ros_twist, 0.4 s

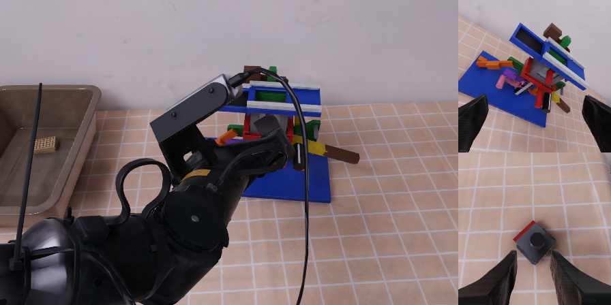R 456 -478 46, 63 4 -78, 2 -100 -3, 32. L 349 14 193, 87 -23 -44, 6 -82 57, 100. Camera 14 18 543, 68 2 -73, -1 -100 -3

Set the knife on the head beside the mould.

right_twist: {linear: {x: 0.018, y: 0.004, z: -0.022}, angular: {x: 0.00, y: -0.01, z: -0.01}}
right_gripper: {position: 0.032}
left_twist: {linear: {x: 0.000, y: 0.000, z: 0.000}, angular: {x: 0.00, y: 0.00, z: 0.00}}
left_gripper: {position: 0.100}
